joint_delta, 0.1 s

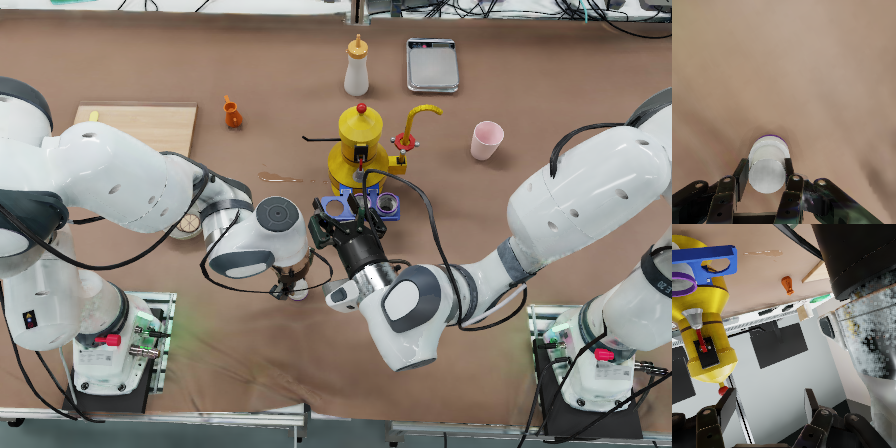R joints 35 13 61 -137 -107 97 -19, 188 42 294, 91 40 -13, -34 88 32, 69. L joints -69 4 -8 -155 -4 160 -134, 100 125 54, 0 0 -100, 86 -51 0, 37. Camera -285 17 1158, 44 2 -90, 3 -100 -1

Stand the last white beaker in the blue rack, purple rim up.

R504512496506493494502501 L501493499496497497503463
